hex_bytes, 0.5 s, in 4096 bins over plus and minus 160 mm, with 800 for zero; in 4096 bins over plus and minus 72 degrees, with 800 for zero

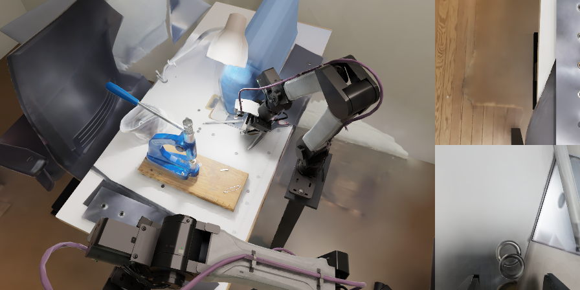R 106 943 702, -50 86 6, 12 0 99, 32. L -163 654 169, -45 87 18, 37 0 93, 90. Camera 977, 0 83 55, 100 0 0

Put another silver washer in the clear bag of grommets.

8127F9802804805803A12800800800800800800000
